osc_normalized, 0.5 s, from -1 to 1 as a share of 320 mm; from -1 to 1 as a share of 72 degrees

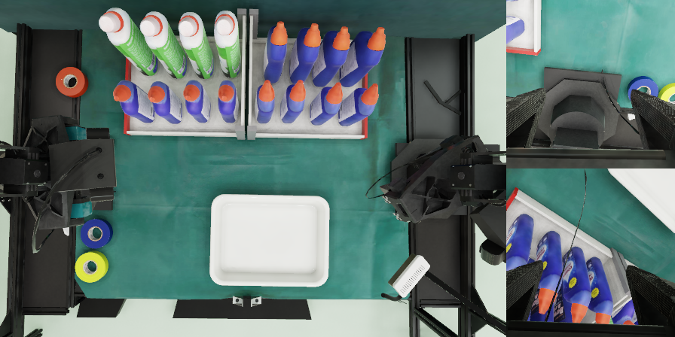R 0 -251 328, -1 17 -99, -59 80 14, 66. L -1 251 325, 0 -15 -99, -99 -10 2, 67. Camera -4 0 854, 3 -2 -100, 1 -100 2

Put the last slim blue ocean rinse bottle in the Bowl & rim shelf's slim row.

done
